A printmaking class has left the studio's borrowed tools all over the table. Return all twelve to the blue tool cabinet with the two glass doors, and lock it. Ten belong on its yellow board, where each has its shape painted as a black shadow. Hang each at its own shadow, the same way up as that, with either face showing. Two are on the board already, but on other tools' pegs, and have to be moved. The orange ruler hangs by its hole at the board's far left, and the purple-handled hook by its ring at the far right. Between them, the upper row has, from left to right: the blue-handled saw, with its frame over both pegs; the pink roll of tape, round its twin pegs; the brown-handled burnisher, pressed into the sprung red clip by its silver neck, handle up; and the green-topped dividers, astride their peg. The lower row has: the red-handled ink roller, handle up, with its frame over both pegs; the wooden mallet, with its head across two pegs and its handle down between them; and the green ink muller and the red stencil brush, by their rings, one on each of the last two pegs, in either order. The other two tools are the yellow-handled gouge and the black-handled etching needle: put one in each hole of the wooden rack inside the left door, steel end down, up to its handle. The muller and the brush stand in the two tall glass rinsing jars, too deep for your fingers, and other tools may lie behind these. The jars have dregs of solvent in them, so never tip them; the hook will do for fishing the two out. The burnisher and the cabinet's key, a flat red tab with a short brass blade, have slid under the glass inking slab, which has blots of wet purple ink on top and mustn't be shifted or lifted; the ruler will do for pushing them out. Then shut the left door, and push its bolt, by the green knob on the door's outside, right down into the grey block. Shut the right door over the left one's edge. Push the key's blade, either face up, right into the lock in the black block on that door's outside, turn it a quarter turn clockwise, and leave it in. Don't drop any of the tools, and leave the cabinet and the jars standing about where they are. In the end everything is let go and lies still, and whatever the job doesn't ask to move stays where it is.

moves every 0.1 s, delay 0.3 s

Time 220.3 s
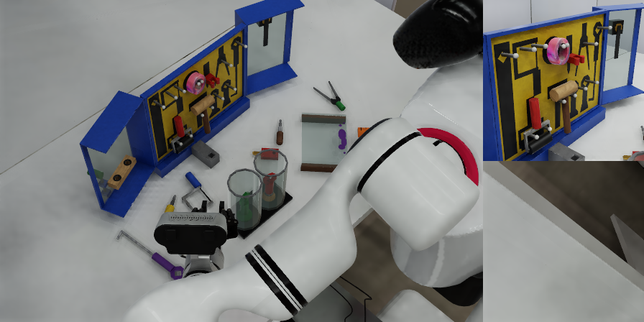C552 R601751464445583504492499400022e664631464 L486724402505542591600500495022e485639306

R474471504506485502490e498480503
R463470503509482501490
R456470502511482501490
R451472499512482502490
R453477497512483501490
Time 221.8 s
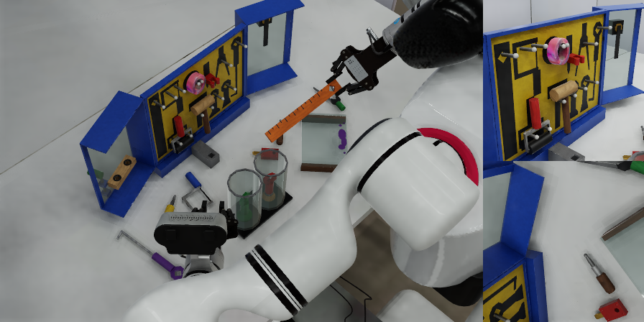C552 R537715462439579507565554446022e633637479 L486724402505542591600500495022e485639306

R443489479522479498490
R443489479524479498490
R443490477525478497490
R444491477526477496490
R448494477527477494490
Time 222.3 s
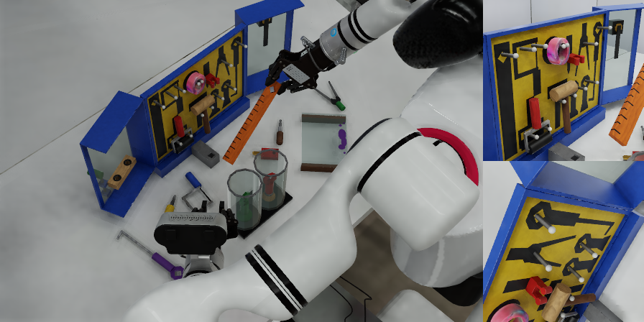C552 R508709456438576517577563498021e598637477 L486724402505542591600500495022e485639306

R451496476527478494490e449491456
R454498476527479493490e457495453
R459502478527480491490
R465503481526480490490
R470503484524481491490
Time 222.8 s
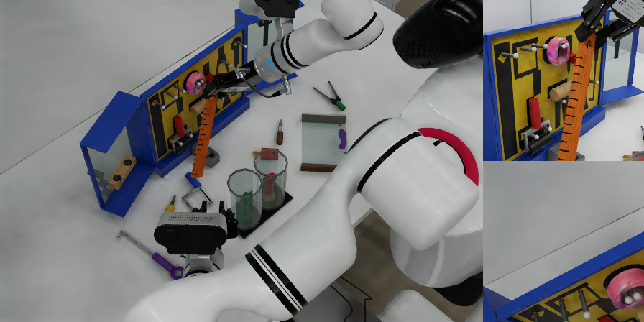C552 R481707449438572530573539556021e570631460 L486724402505542591600500495022e485639306

R480503490518486493490
R488503493512491494490
R495502497506496497490
R498501497
hold
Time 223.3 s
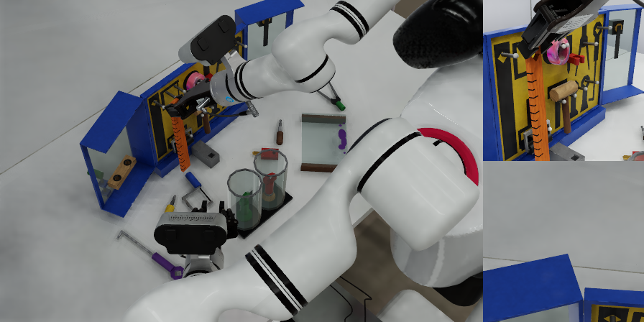C552 R468708444439568540556501583021e558629441 L486724402505542591600500495022e485639306

hold
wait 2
R498499500
R496498500500499501490
R495499501
R495500503
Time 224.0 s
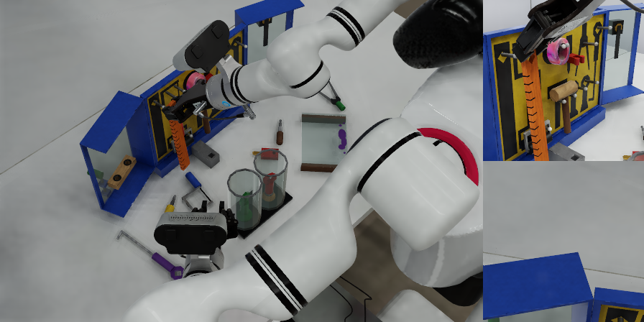C552 R467708444439568540555500584021e557630438 L486724402505542591600500495022e485639306

R498501503
R500502499
hold
hold
hold
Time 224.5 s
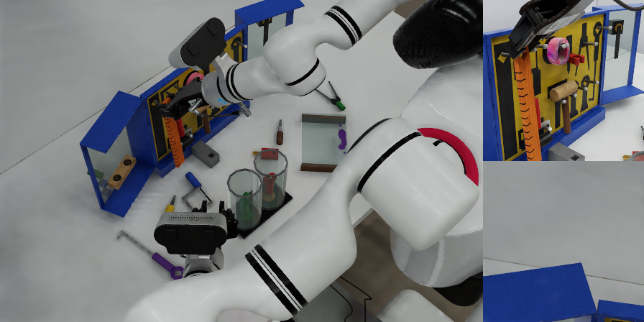C552 R465708444438567540554500584022e557630438 L486724402505542591600500495022e485639306

R498501501
R496501502
R496501502
R496501502
R495501503
R494501503
R495503502
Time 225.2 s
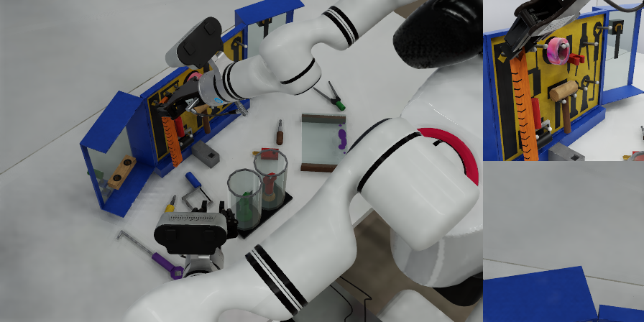C552 R463708446438568540554500584022e557631437 L486724402505542591600500495022e485639306

R497505502
R499504501
R501502501
hold
hold
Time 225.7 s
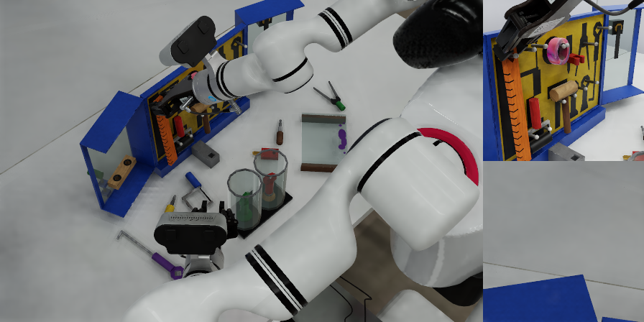C552 R461709447438568540554501584022e557632436 L486724402505542591600500495022e485639306

hold
R500500500500499500514
R500500500500499500509
R500500500500500500506
hold
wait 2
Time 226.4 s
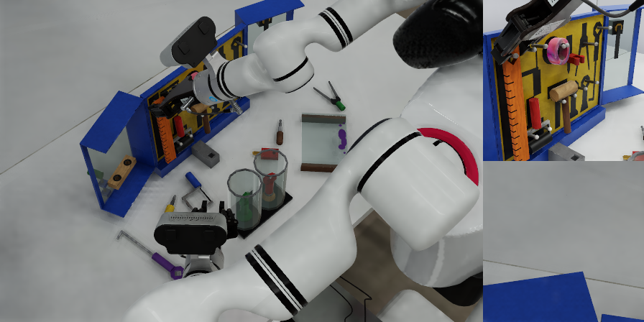C552 R461710447438568539554500584030e557632436 L486724402505542591600500495022e485639306

R507496494 L498504496497496499500
R514493489 L497509492493492497500
R518490490500498501500 L495517484488485494500
R520489492500497502500 L493522479485479493500e538508464
R528493501499493502500 L495527474484475491500e574530455
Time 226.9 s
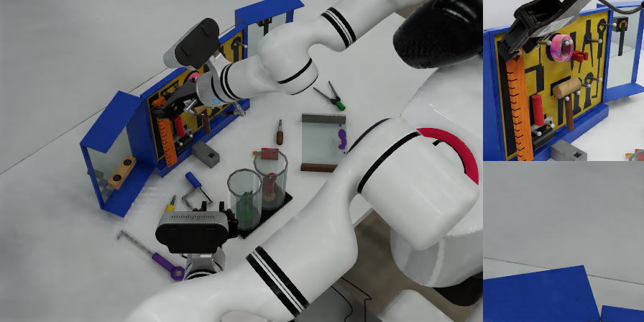C552 R465709444438568539554501584030e558631440 L486725401501546589600498500022e491641302

R534497507499490503500 L500530473485474491500
R522498514500496502500e520509535 L503522478491483494500
R527501518500494503500e531518542 L504520481493480494500e590545516
R543507520498489504500 L494522479489474496500e604552540
R552513532499489504500 L501527479490469493500e593543555
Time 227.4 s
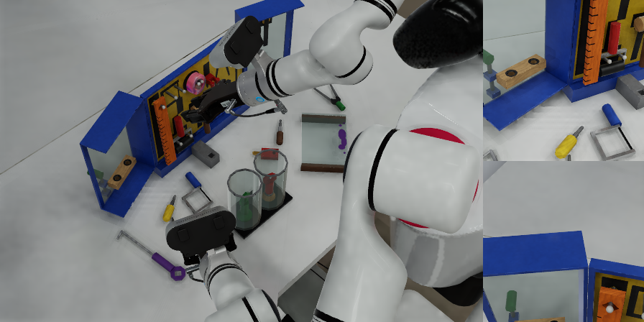C552 R477706442431566530543504590030e567628456 L482736391477566571592492538022e521654293

R548509535500490506500e578523549 L498523481491472497500
R549512534501490505500e589527539 L497515487494480499500
R551514536501492505500 L497510491497486499500e521506526
R552515535502492505500 L498506495498493500500e503501505
R551515533502492505500 L500502498
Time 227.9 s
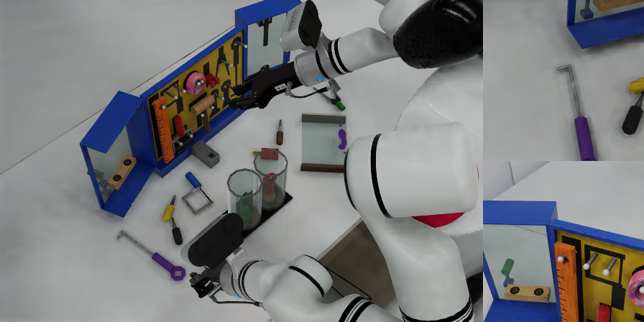C552 R500710453420558512520507598030e597637476 L479747381454578543568499574022e555670309

R552516534503492504500e596523478
R554519533504492504500e596540451
R557524528501494503500 Le488498487
R554524520499494504500 Le486498484
R538516511499495504500e518536449
